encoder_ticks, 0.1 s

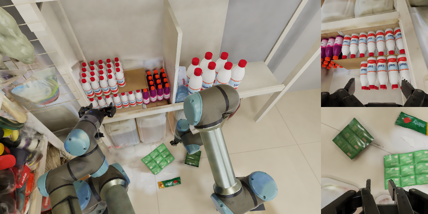R joints 110 -38 127 -183 -91 -8, 379 -99 213, 6 2 -100, -49 87 -1, 37. L joints -62 -33 -152 -30 65 18, 372 300 744, 85 -1 -52, 3 100 1, 87. Camera -131 47 1477, 54 -3 -84, -5 -100 0
3302,1611,3498,-37,1018,1956,37,1340,1671,319,1706,2790,2249,87

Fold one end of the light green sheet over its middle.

3350,1722,3395,-15,1014,1970,30,1340,1671,319,1706,2790,2249,87
